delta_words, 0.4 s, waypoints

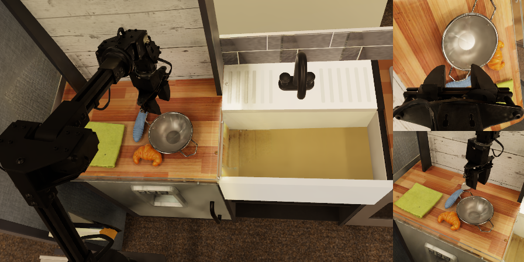R -183 612 350, -5 98 -17, -40 -18 -90, 34. Camera 700, -15 90 41, 99 17 0

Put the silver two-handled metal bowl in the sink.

R right 20 down 49 away 9 tipnear 1 ccw 12 tipleft 2 close 1
